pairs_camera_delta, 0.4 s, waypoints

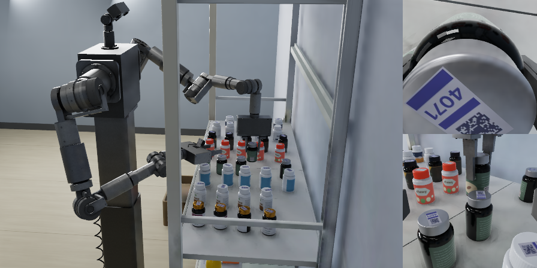R 52 65 1896, 79 -10 61, 61 28 -74, 68. L 232 69 2020, -2 94 35, 100 1 2, 49. Camera 867, 0 -94 -34

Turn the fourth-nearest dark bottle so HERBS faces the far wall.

R: position x=+0 y=+0 z=+0 grip=-1 | L: position x=-15 y=-48 z=-25 rotation rx=-0.7 ry=+0.3 rz=-0.5 grip=-14
